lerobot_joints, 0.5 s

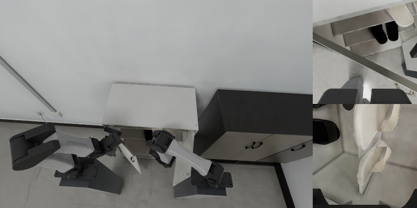R joints 63 176 58 61 64 -42, 269 -177 -192, 91 -20 -37, 38 2 92, 48. L joints -56 84 14 2 -18 -37, 128 189 -32, 45 -13 -88, -28 -96 0, 0. Camera -112 -47 908, 52 1 -85, 5 -100 2
{"right_j1.pos": 62.5, "right_j2.pos": 175.6, "right_j3.pos": 58.3, "right_j4.pos": 61.3, "right_j5.pos": 63.6, "right_j6.pos": -42.2, "right_grip.pos": 65, "left_j1.pos": -56.4, "left_j2.pos": 84.4, "left_j3.pos": 14.2, "left_j4.pos": 2.1, "left_j5.pos": -18.1, "left_j6.pos": -36.8, "left_grip.pos": 0}

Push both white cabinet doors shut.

{"right_j1.pos": 64.0, "right_j2.pos": 172.9, "right_j3.pos": 57.3, "right_j4.pos": 59.7, "right_j5.pos": 65.1, "right_j6.pos": -38.0, "right_grip.pos": 65, "left_j1.pos": -56.4, "left_j2.pos": 84.4, "left_j3.pos": 14.2, "left_j4.pos": 2.1, "left_j5.pos": -18.1, "left_j6.pos": -36.8, "left_grip.pos": 0}
